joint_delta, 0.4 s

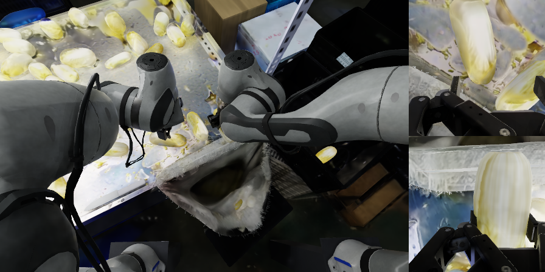R joints 31 28 12 -108 -8 135 25, 479 55 114, 1 1 -100, -39 92 0, 56. L joints -3 5 -11 -141 2 145 98, 466 249 122, 0 0 -100, 93 -38 0, 88. Camera 132 140 830, 38 -1 -92, -2 -100 0

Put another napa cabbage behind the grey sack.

R510579496634489442483460 L510455516457484498411500
